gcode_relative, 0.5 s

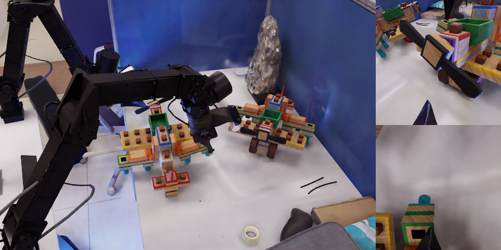R 493 -183 102, 28 14 -95, -17 -97 -19, 0. L 395 73 89, 50 -84 -22, -87 -48 -13, 0. Camera 161 -819 740, 31 71 -63, 92 -40 0

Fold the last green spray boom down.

T1 G91 G1 X3.2 Y1.1 Z-15.4
